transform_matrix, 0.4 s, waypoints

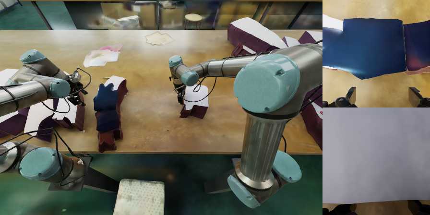R 470 -148 47, -6 -25 -97, -98 21 1, 86. L 375 460 152, 5 -25 -97, -98 -21 0, 87. Camera -123 -1 763, 59 1 -81, 1 -100 0
right matrix: -0.202 -0.977 -0.061 0.470 -0.944 0.211 -0.254 -0.148 0.262 0.006 -0.965 0.047; gripper: 0.086
left matrix: 0.202 -0.978 0.053 0.375 -0.945 -0.209 -0.252 0.460 0.258 0.001 -0.966 0.152; gripper: 0.087

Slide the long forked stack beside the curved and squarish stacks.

right matrix: -0.286 -0.955 -0.079 0.405 -0.922 0.296 -0.248 -0.293 0.260 0.002 -0.965 0.048
left matrix: 0.202 -0.978 0.053 0.375 -0.945 -0.209 -0.252 0.459 0.258 0.001 -0.966 0.152; gripper: 0.088
